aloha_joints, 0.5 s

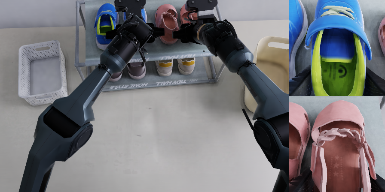R joints 22 118 -98 -14 34 23, 539 -147 211, 68 7 -73, 10 -100 -1, 59. L joints -37 131 -137 24 68 -42, 522 38 219, 63 5 -78, 7 -100 0, 58. Camera 9 8 855, 43 0 -90, 0 -100 0
[-0.648, 2.291, -2.391, 0.420, 1.191, -0.740, 0.59, 0.383, 2.053, -1.712, -0.238, 0.600, 0.408, 0.59]

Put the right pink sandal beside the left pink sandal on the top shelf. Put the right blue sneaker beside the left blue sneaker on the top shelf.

[-0.672, 2.220, -2.273, 0.460, 1.147, -0.793, 0.72, 0.392, 2.010, -1.664, -0.259, 0.584, 0.430, 0.73]
